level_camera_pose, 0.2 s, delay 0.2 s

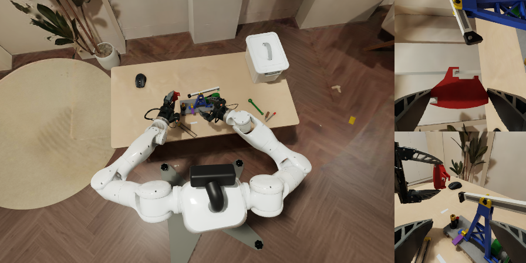R 32 1069 533, -73 38 57, 61 1 79, 85. L -142 1071 581, 29 17 94, -2 99 -17, 74. Camera 1280, 0 94 33, 100 0 0
R508767383427538557561501579085 L465768395529517594498599483074

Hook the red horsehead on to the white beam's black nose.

L471764397535510593489599494034
